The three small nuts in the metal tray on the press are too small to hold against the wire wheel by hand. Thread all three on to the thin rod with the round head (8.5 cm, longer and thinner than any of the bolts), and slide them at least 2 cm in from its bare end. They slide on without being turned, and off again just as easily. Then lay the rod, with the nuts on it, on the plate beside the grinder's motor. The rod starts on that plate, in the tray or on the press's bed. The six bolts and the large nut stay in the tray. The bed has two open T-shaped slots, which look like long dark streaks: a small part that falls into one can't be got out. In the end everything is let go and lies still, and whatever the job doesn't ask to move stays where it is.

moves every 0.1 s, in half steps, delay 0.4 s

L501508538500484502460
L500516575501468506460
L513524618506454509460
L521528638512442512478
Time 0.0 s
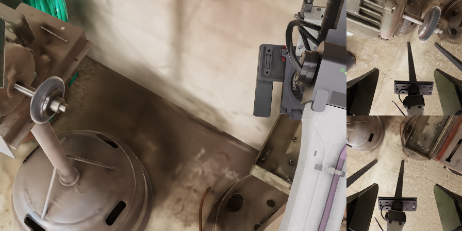C563 R545651325504587549600500492087 L418654339503588547600501492087

L532530641521438514485
L535530638525434516500
L538536631530434517500
L538544631532434519500
L531558624532434521500
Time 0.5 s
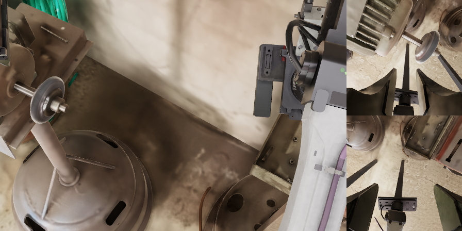C563 R545651325504587549600500492087 L423662358490589544599505511027

L525564624534434520500
L510574620536434520500
L499578616538434519500
L481582609540436519500
L468586605542438519500
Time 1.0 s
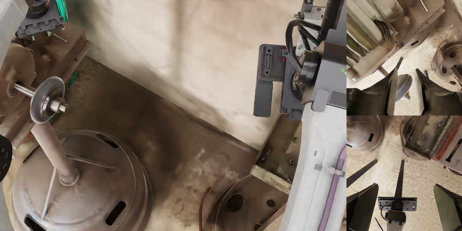C563 R545651325504587549600500492087 L434675381466582546589513544027

L454588592540442517500
L443590588539446515500
L452582560533460512500
L458576538524472510500
L469544520518482507500
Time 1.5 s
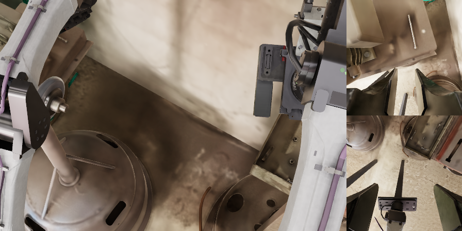C563 R545651325504587549600500492087 L434696401443570543568510573027

L480516514513488506500
L484498513511490506500
L483498505507492507500
L482498501503492508500
L482500499503492508500
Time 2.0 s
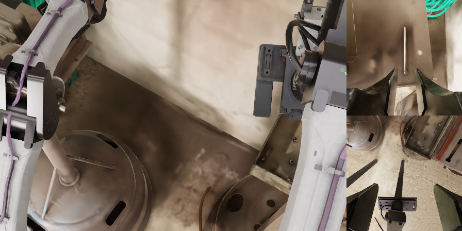C563 R545651325504587549600500492087 L431711407435564542556503583027

L485502497501494508500
L487504498499496506500
L493506497
L495508497
L500508498
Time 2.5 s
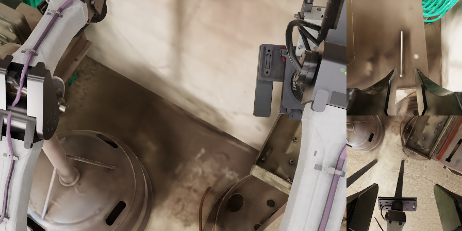C563 R545651325504587549600500492087 L429710408433561542554501584027

L502508498
L502506498
hold
L502496498
L502496498
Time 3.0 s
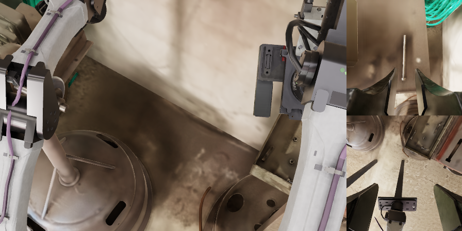C563 R545651325504587549600500492087 L428710408431560541553502585027

L502496498
L502496500
hold
L502496500
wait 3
L495506497499500504500
L493512493499498506500
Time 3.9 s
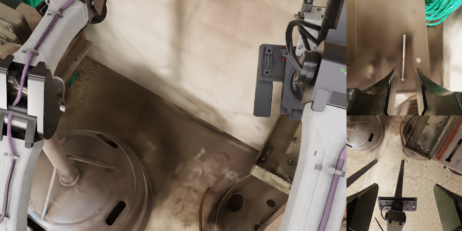C563 R545651325504587549600500492087 L428710409431560541553502585027

L491514494498498509500
L492518491497498507500
L495518497
L495522497
L498522498
L498524500
L498524502
L498524502
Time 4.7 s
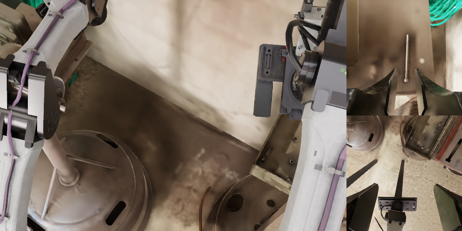C563 R545651325504587549600500492087 L428712407430559540552505585027

L498522502
L498518502
L499514504
L499510504
L499510504
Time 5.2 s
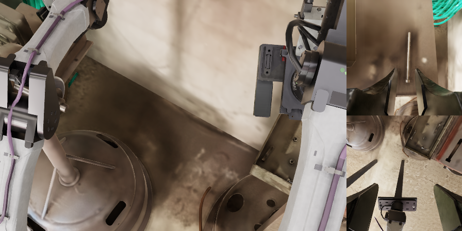C563 R545651325504587549600500492087 L427715407430560539552505585027

L498510502
L498510502
L498510502
L500504502
hold
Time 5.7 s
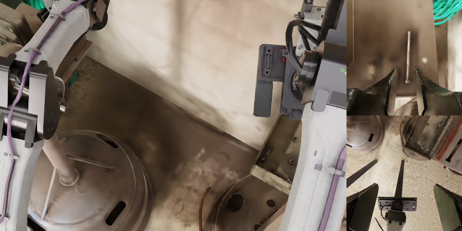C563 R545651325504587549600500492087 L427715407430559540552505585027

hold
hold
hold
L500504500
L500508498
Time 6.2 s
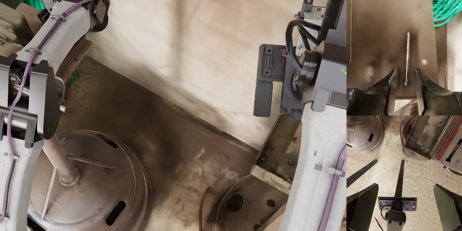C563 R545651325504587549600500492087 L427716407429558540552504585027

L500508500
L500508500
L500508498
L502506498
L502508498
L502508498
L502508498
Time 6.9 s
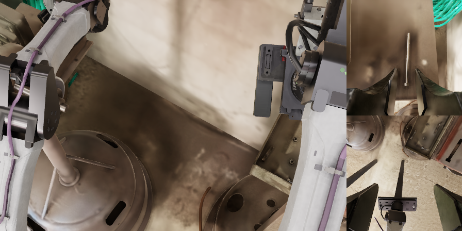C563 R545651325504587549600500492087 L427716408429558540552504586027

L502508498
L502506498
L502506498
L502506498
L504506497
L504506497
L502506498
L502506498
L502506498
L502506498
L502506498
L502506498498502498473
L502506498498502498473
L499504496498502500488
L499504492
L499504492
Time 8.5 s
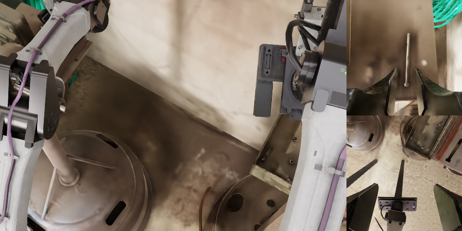C563 R545651325504587549600500492087 L427716408429557541551503586013

L499504494
L499504494494502499499
L499504494494502499499
L499504494494502499498
L499504494494502499498
